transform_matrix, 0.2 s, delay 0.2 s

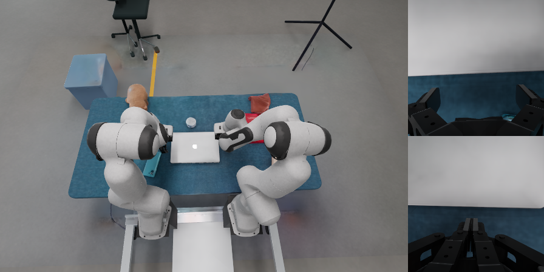R 376 -152 59, 0 13 -99, 100 0 0, 1. L 376 197 44, 0 -17 -99, -100 1 0, 85. Camera -189 -10 1253, 46 -2 -89, -3 -100 1
right matrix: 0.005 1.000 -0.001 0.376 0.991 -0.005 0.134 -0.152 0.134 -0.001 -0.991 0.059; gripper: 0.001
left matrix: -0.007 -1.000 0.000 0.376 -0.986 0.007 -0.168 0.197 0.168 -0.002 -0.986 0.044; gripper: 0.085

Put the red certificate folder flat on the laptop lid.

right matrix: 0.006 1.000 0.001 0.377 0.991 -0.006 0.136 -0.152 0.136 0.000 -0.991 0.059; gripper: 0.041
left matrix: -0.008 -1.000 0.000 0.377 -0.986 0.007 -0.169 0.196 0.169 -0.001 -0.986 0.044
